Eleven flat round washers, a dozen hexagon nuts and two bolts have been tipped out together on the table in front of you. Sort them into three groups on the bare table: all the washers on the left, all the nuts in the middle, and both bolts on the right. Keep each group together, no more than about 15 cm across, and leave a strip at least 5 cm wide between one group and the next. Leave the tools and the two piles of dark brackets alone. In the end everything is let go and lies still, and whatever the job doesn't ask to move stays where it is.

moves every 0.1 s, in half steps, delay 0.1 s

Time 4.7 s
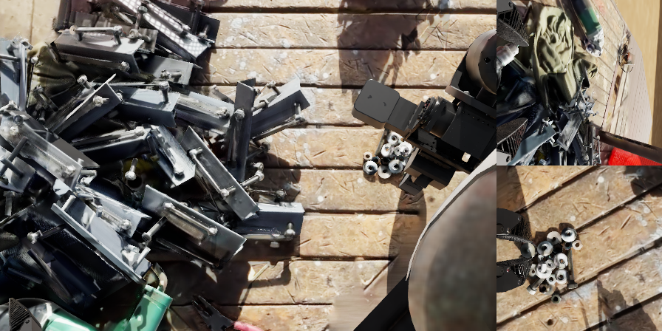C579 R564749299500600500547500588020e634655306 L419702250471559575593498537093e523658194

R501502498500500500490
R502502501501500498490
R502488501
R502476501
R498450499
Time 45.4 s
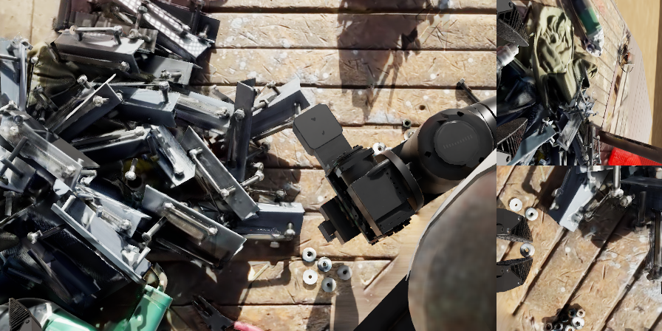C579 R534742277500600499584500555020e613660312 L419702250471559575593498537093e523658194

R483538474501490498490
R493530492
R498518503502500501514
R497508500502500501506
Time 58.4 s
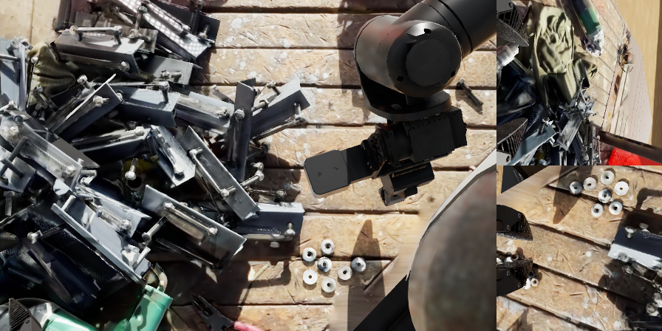C579 R550740298501600498464502593026e596644347 L419702250471559575593498537093e523658194

R506492573503472502500
R504496534502484501500e488466531
R502498517e488480516
hold
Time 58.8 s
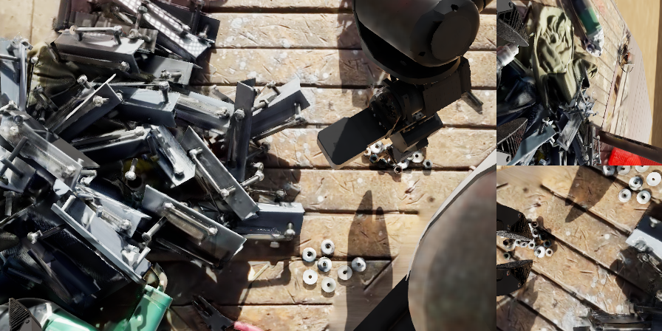C579 R551739310500600500449500586026e595636356 L419702250471559575593498537093e523658194

hold
hold
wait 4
R499526502500508500500
R499554502500516500500
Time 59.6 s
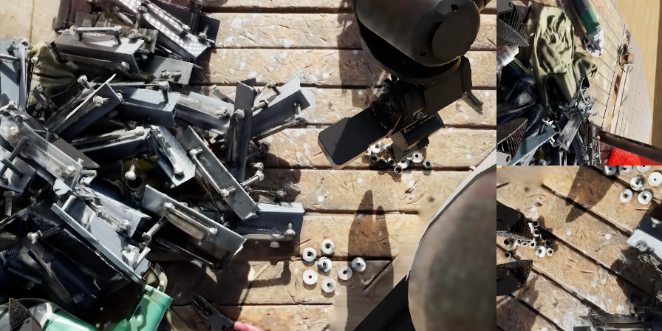C579 R551740310499600500450500586026e595636356 L419702250471559575593498537093e523658194

R506552499501512498500
R508536496
R504522495
R504516498
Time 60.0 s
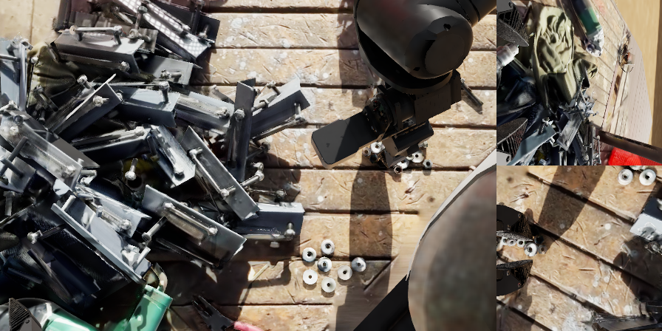C579 R551748310499600500455499589026e595638354 L419702250471559575593498537093e523658194

R502508497498500499483
R501502498498500499483
R500500500500500500488
R500500500500500500490
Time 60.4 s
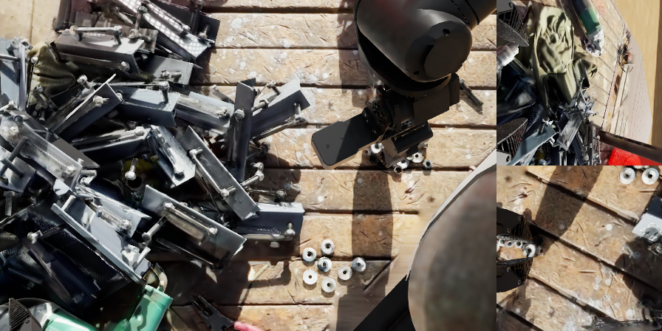C579 R551749310500600500455500589020e595639354 L419702250471559575593498537093e523658194

R500502500500500500490
R500500500500500500490
R500488500
R500474500
R500450500
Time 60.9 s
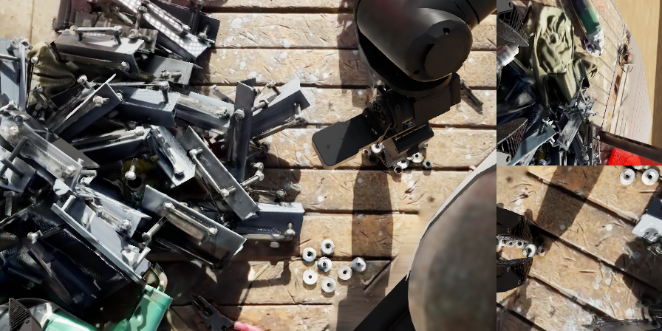C579 R551748310500600500455500589020e595638354 L419702250471559575593498537093e523658194

R498434503
R495456503
R495486503e494488511
Re492492507
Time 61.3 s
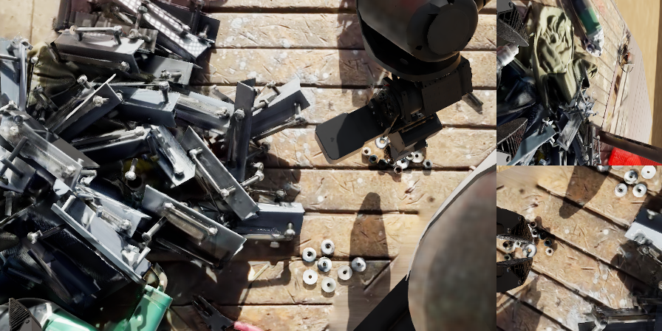C579 R551739309500600500455500589020e596636356 L419702250471559575593498537093e523658194

R502500504
hold
hold
R493500479500506500490
R485500458500514500490
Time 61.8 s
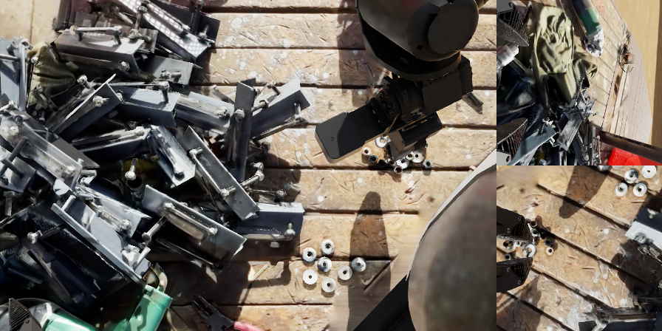C579 R551739310500600500456499590020e595636356 L419702250471559575593498537093e523658194

R473508421498522499490
R468514401498528499490
R467514387497532500490
R468510388498532499490
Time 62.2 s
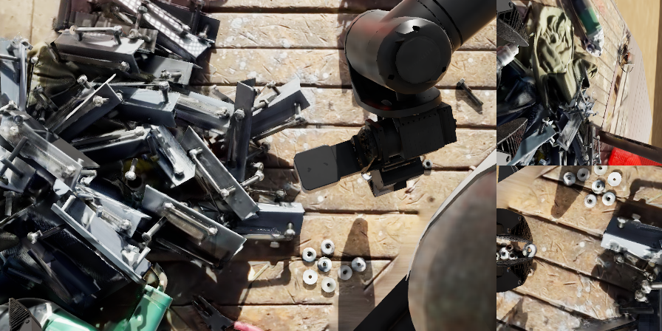C579 R545740295499600501472499596020e591644346 L419702250471559575593498537093e523658194

R469506387497530498490
R467502387496530499490
R477518413498524499490
R485534435498518499490
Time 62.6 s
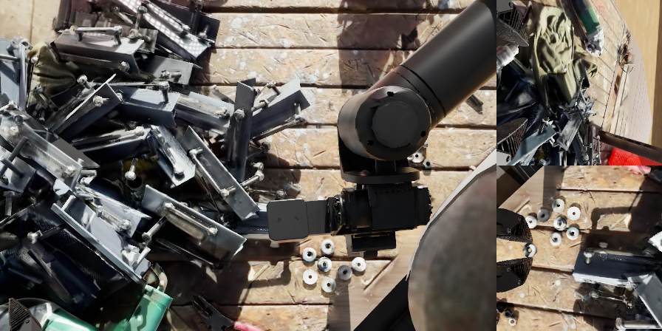C579 R538742274500600500493500600020e587652332 L419702250471559575593498537093e523658194

R495538471500508500490
R503532487
R501520498500500500514
R500510497500500500506
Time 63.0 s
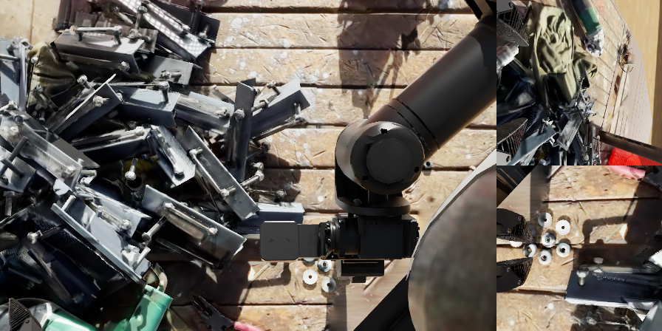C579 R537748269500600500498500600021e586654326 L419702250471559575593498537093e523658194

R500504497
hold
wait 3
R500482497
R498464499
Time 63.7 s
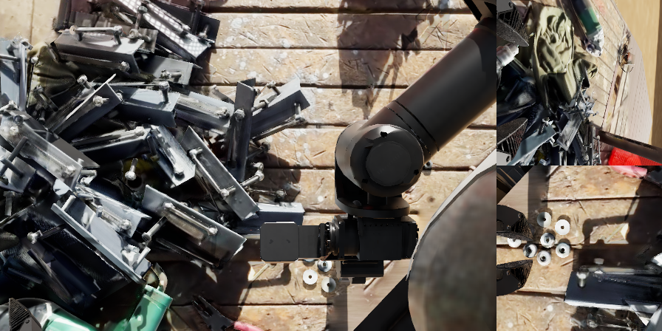C579 R537748268500600500498500600026e586654326 L419702250471559575593498537093e523658194

R514460518498498499486
R529466543500496500486
R549482580502494501489
R564492596500492500500
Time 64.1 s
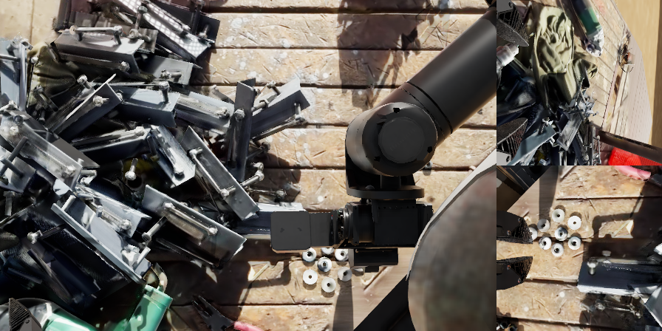C579 R541742273500600500496500600015e591653332 L419702250471559575593498537093e523658194

R572498612503490500500
R569494610502490501500
R570486608502490501500
R572482610502490501500
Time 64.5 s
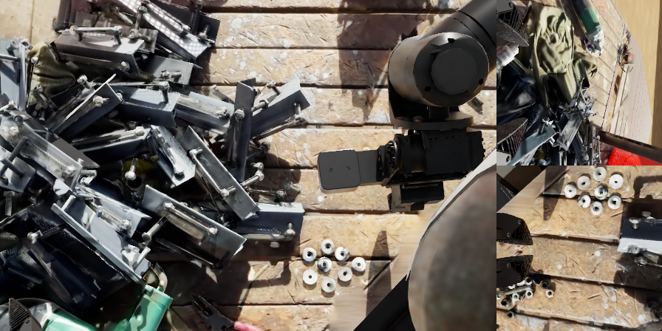C579 R556741294500600499489501599013e605645346 L419702250471559575593498537093e523658194

R554486586502492501500
R538490565e549468526
R516494531e525488507
R506498512
